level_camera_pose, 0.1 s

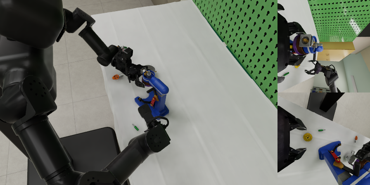R 67 966 511, -5 88 48, 88 -19 44, 66. L 56 885 761, 74 -1 -68, -68 -1 -74, 72. Camera 1050, 0 79 61, 100 0 0
R517741378495588548588481544066 L514721440574499432432499426072

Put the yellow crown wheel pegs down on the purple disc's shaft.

R518743377492588548592488538066 L514721440574500432432499426060
